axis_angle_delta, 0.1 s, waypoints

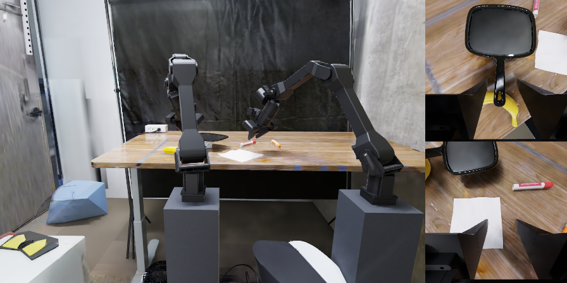R 468 31 77, 39 39 -83, 69 -73 -1, 49. L 457 324 100, 36 -26 -90, -54 -84 3, 54. Camera -634 166 301, 97 5 -22, 5 -100 -1

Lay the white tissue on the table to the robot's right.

right position: 0.2 0.2 -0.6; rotation: -0.92 0.12 -0.37 0.1; gripper: 5.1
left position: 0.3 -0.2 -0.3; rotation: 0.21 -0.97 -0.09 0.7; gripper: 5.5
